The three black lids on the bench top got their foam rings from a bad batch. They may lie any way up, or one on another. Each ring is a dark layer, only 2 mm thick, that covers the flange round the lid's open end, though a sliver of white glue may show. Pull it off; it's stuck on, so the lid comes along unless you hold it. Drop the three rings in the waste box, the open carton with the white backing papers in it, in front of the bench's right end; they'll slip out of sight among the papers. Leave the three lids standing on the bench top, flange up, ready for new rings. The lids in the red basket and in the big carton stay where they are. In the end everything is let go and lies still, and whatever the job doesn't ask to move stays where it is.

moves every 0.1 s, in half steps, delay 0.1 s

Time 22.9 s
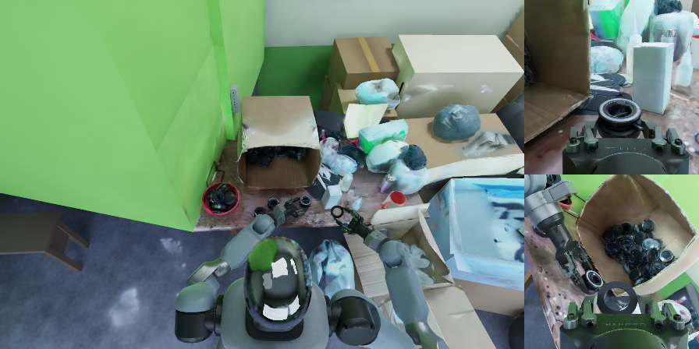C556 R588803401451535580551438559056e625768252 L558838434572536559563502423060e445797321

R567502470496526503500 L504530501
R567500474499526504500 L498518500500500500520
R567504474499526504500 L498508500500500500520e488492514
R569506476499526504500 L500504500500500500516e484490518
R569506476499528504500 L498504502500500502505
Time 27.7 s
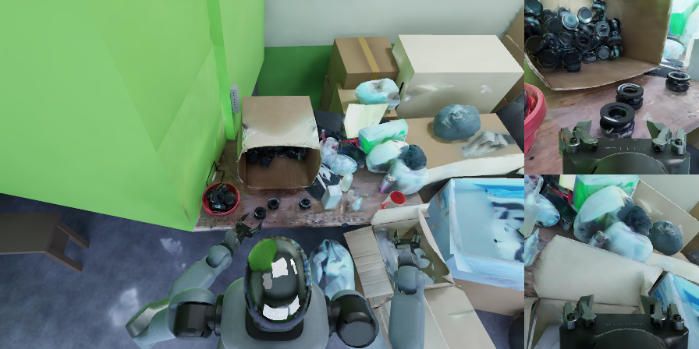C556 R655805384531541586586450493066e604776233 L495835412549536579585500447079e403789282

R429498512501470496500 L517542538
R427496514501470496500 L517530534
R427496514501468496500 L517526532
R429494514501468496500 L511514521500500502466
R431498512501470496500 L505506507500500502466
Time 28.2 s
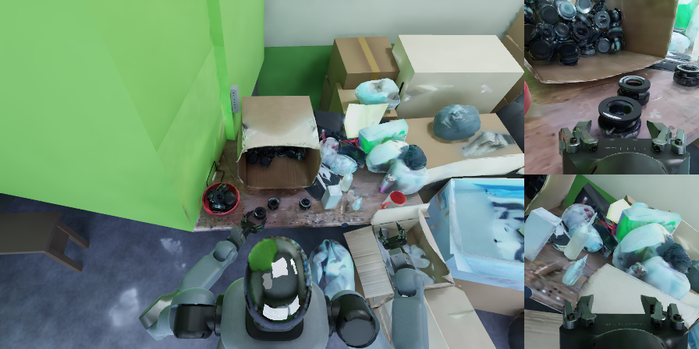C556 R636803388507538592583446516066e608770231 L499842420549536579585500447070e409793288

R431500512501470496500 L502504502500500500474
R431500512501470496500 L502502502500500500485
R433498514501470496500 L502494502500500500485
R432500516501468496500 L502484500500500502485
R434500519501468496500 L502464502
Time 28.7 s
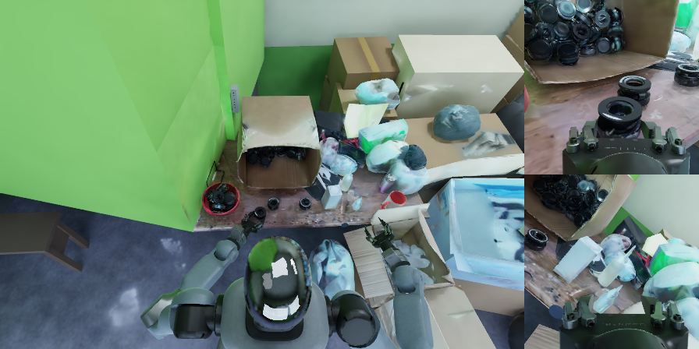C556 R618802391483536592574443536066e615767234 L499841420549537579585501447060e410793289

R434498521501470496500 L507448503
R434498521501472496500 L511448508504504501490
R432498522503472495500 L518454512508508503490
R433498526503472495500 L522468513513512508490
R435500525501474496500 L528478510516516510490
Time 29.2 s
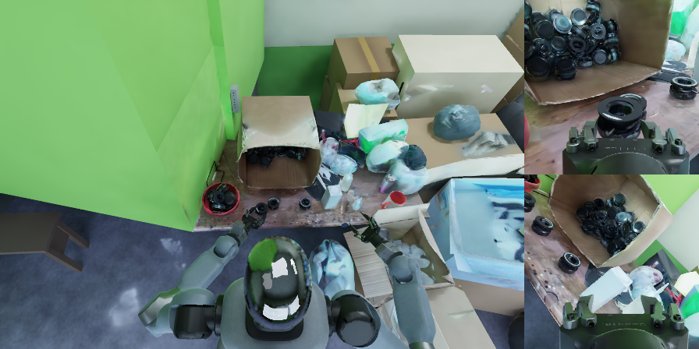C556 R600802396461535585560439553066e623765243 L502831421551535578582506443060e408792292

R435498527501474496500 L530484512516518512490
R435500529502474498500 L528488514516520512490
R438500531504474497500 L532486514518520512490
R438500531503474495500 L531490516518518514490e508498529
R438502531501474496500 L534490515518518512490e510500531
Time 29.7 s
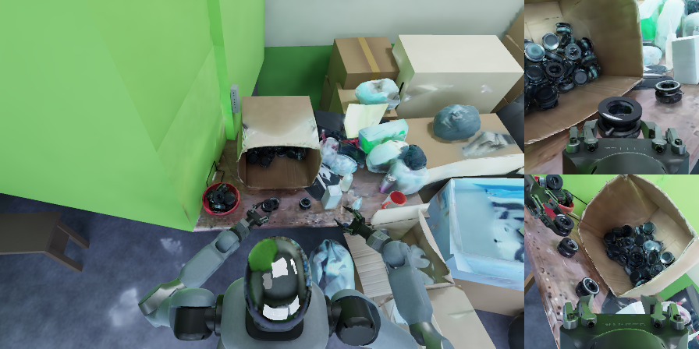C556 R582802402443535574544437564066e629765257 L510827424561530574570524433060e407790300

R438500533501474496500 L534488515518520512490
R438500533503474495500 L531488516516520512490
R438498533503474495500 L531488518516518512490
R438498533503474495500 L533488518518518512490
R438498535504474497500 L536490515518520512490
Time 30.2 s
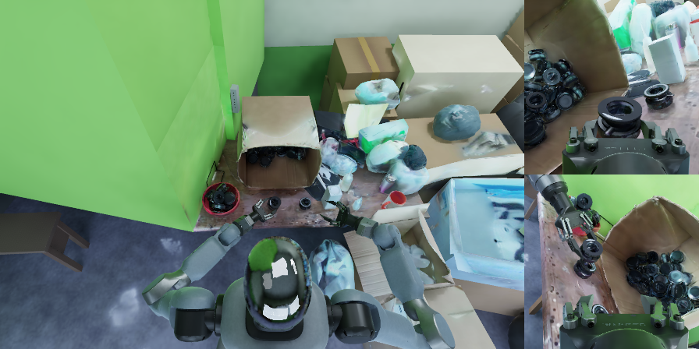C556 R565803409428537559525434571066e630769276 L519824427570525566554541427060e409788309

R438500535502476498500 L533490516518520514490
R438502535501476496500 L533488516518518514490
R438504535504478497500 L533488516516518512490
R441508537504482499500 L534488515516520512490
R448518534500492500500 L531488516516518512490
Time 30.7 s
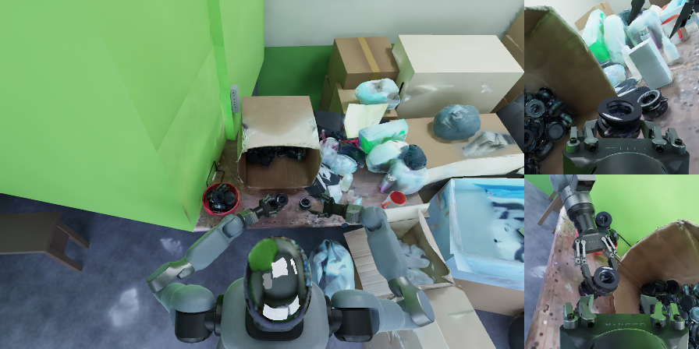C556 R549804416418537544508432573066e624776293 L528822430579525557535558426060e412786318

R458518532 L526490514514514510490
R465516525 L521494509511512507490
R480506517 L511498507507506503490
R486506512 L509498507505504503490
R486508514 L513496504505506505490
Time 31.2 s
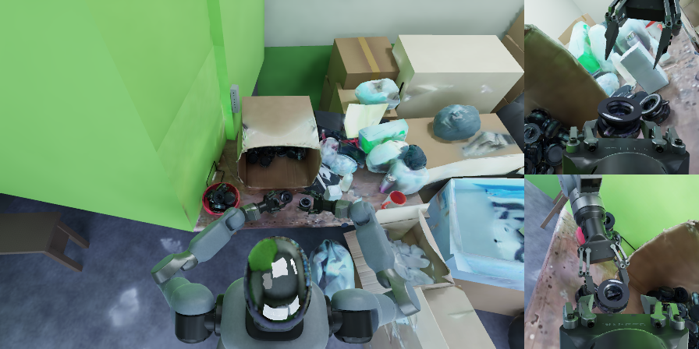C556 R542808421418538543508432573066e618780300 L532820433582525552526565429060e414784324

R482508513 L513492504507508503490
R488504512 L509496505507506503490
R490504512 L508500503505504503490
R490506512 L510496503505504503490
R488506512 L510496503505504503490
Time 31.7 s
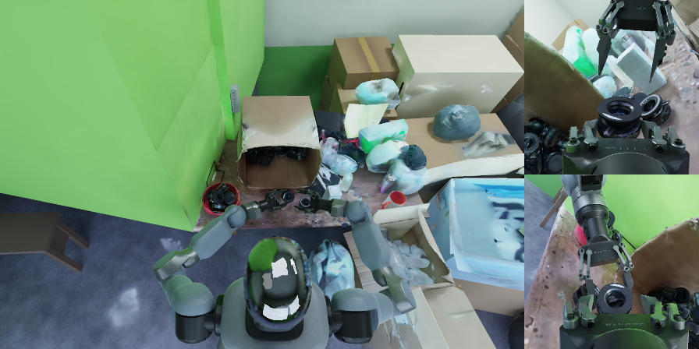C556 R538810423418537543508433573066e616781302 L534819433583525549520569431060e416783327

R490504512 L508496503502504502490
R493500507 L506498501
R499500504
R501500504
hold
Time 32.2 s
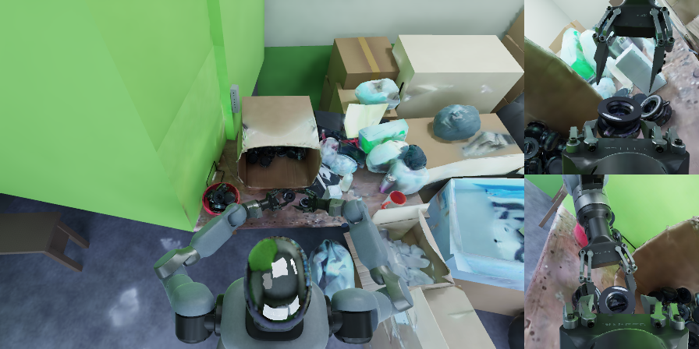C556 R537811424418537543508433574066e615782304 L535819434584525548519570431060e416782328

L504498499
R501498504
hold
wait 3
R495506505
R491510509
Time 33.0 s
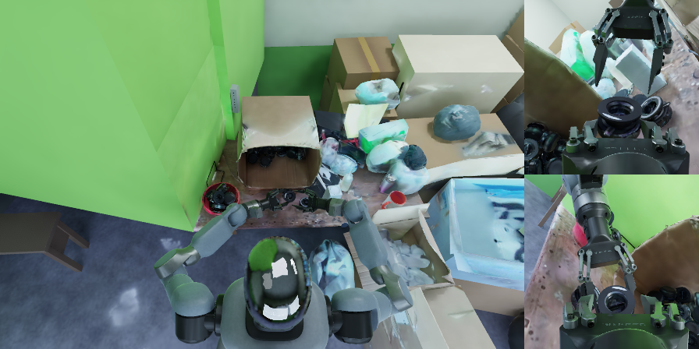C556 R536811425418537543508433573066e614782304 L535819434584525548519570431060e416782328

R492512511
R497506508
R497506507
R495508509
R493510509
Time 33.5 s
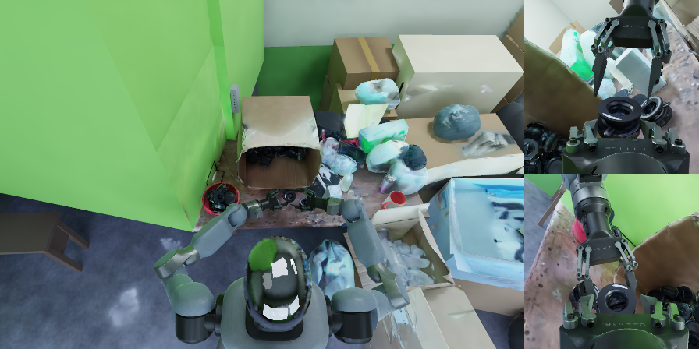C556 R535813427418537543508433573066e612783306 L535819434584525548519570431060e416782328

R495508509
R497504507
hold
hold
hold
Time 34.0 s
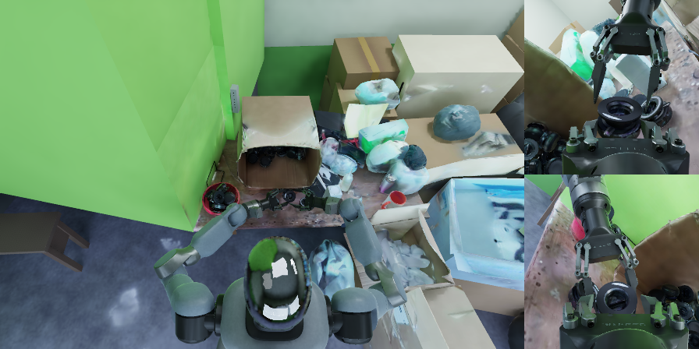C556 R534814428418537543508433573066e611783308 L535819434584525548519570431060e416782328

hold
R500502500
R500504502
R500504502
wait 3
R498500502
R498502502
hold
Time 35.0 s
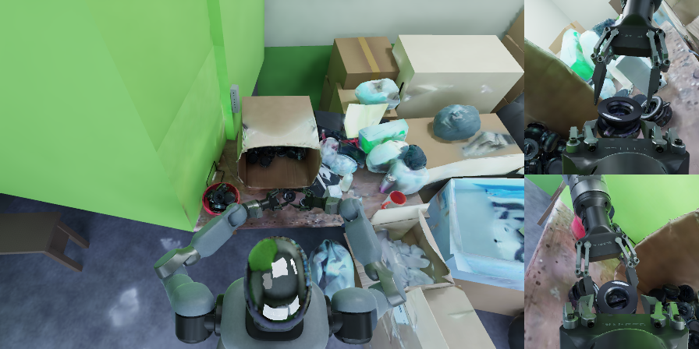C556 R534815429418537543508433573066e611784308 L535819434584525548519570431060e416782328

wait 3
R502498498
R504496497
R504496497
R504500497
hold
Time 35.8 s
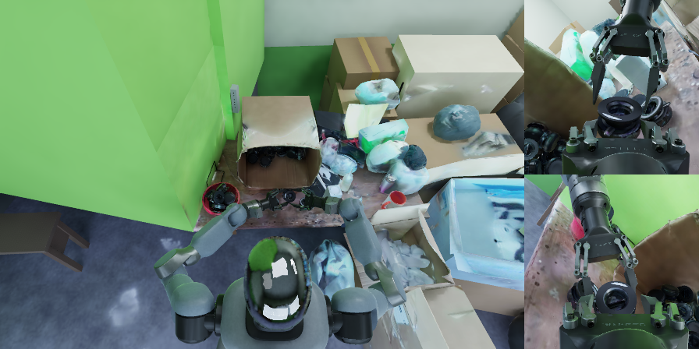C556 R534814429418537543508432573066e611783308 L535819434584525548519570431060e416782328

R504502497
hold
hold
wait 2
R500500500502500500495
R500500500502500500495
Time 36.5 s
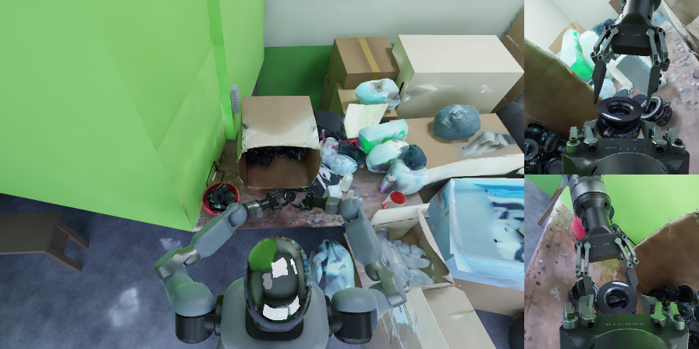C556 R534814428418537543508432573066e611783308 L535819434584525548519570431060e416782328

R500500500500500500492
R500498500500500500492
R500498500500500500492
R500498502500500500492
R500500502500500500492
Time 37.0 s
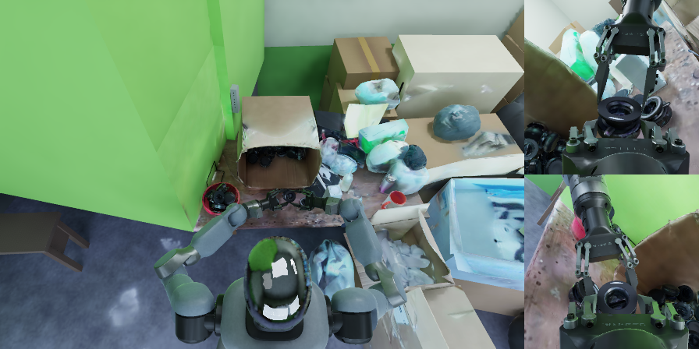C556 R534814428418537543508432573056e611783307 L535819434584525548519570431060e416782328

R500500500500500500495
R500500500500500500495
R500496498500500500506
R501494496
R501494496
